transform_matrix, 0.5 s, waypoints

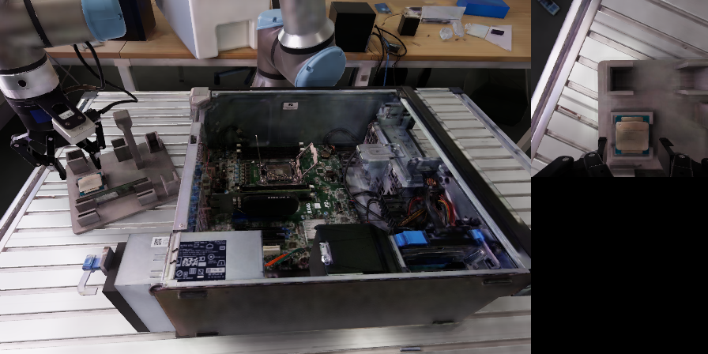R 327 -420 45, 0 0 -100, -41 91 0, 57. Camera 766 -94 464, -69 6 -72, 6 100 3
matrix: -0.914 -0.405 0.000 0.327 -0.405 0.914 0.004 -0.420 -0.001 0.004 -1.000 0.045; gripper: 0.057

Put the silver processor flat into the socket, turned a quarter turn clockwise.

matrix: -0.914 -0.405 -0.001 0.327 -0.405 0.914 0.006 -0.418 -0.001 0.006 -1.000 0.004; gripper: 0.058
